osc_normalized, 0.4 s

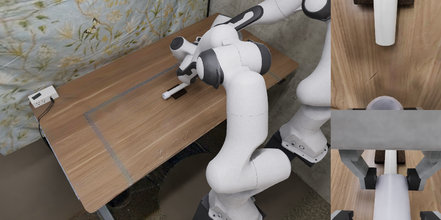R 577 -148 109, -3 50 -87, 100 2 -2, 60. L 581 -107 108, 0 -50 -86, 100 0 -1, 33. Camera -57 622 1035, 45 -37 -81, -63 -78 0

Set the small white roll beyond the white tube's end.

[0.000, 0.010, -0.011, 0.000, 0.000, 0.000, -0.54, -0.002, 0.000, 0.001, 0.000, 0.000, 0.000, 1.00]
